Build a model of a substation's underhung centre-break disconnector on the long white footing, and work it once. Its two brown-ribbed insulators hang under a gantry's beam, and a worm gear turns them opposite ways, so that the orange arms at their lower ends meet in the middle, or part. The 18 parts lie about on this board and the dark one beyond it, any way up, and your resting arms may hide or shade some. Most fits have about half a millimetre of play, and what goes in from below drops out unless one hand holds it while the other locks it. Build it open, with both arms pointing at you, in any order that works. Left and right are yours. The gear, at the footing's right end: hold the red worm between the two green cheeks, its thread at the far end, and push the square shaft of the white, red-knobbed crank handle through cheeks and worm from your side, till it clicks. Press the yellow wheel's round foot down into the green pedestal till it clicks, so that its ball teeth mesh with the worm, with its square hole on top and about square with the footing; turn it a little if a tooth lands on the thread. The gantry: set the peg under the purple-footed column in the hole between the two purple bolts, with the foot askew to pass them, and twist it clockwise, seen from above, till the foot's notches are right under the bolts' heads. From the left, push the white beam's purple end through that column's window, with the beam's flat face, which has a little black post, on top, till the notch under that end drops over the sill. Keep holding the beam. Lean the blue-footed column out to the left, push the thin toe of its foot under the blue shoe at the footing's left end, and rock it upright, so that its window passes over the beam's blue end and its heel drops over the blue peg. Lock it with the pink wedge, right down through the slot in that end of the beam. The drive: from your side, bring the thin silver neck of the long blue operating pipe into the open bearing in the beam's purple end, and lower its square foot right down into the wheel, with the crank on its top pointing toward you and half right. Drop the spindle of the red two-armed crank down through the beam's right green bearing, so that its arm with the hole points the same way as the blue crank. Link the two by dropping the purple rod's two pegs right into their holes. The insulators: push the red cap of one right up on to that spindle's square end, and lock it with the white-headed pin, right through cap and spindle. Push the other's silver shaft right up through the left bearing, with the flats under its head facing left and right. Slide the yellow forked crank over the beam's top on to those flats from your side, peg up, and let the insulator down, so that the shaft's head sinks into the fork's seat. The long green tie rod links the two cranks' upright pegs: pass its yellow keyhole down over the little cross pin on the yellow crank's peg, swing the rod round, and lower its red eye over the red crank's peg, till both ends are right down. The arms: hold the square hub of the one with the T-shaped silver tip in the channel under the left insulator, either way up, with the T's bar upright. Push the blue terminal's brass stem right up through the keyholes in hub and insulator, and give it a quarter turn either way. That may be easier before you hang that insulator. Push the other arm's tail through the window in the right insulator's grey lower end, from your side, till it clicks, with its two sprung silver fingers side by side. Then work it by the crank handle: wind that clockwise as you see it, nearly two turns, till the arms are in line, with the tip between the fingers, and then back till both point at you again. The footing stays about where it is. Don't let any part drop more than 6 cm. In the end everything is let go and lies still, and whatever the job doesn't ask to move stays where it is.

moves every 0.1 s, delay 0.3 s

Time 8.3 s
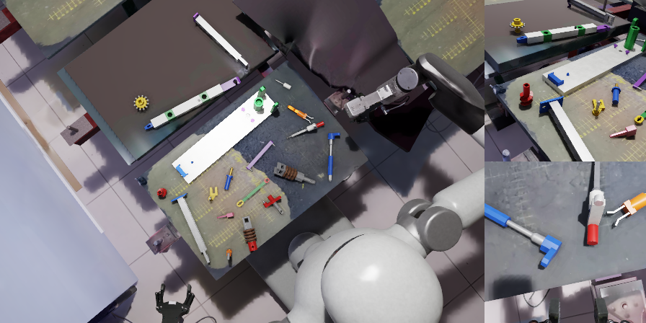C586 R585813312458588478455500590029e671745272 L453799184507551586599488500070e518755091

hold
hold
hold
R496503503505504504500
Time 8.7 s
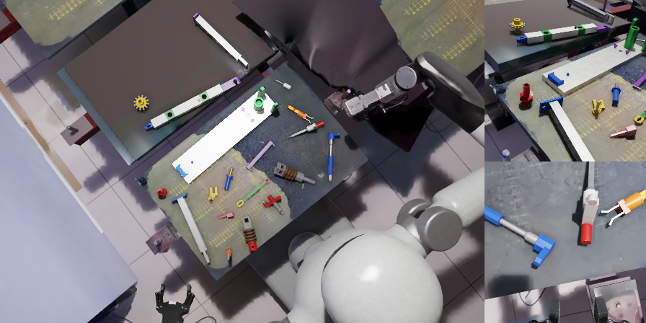C586 R585813313458588479455500589029e671745271 L453799184507551586599488500070e518755091

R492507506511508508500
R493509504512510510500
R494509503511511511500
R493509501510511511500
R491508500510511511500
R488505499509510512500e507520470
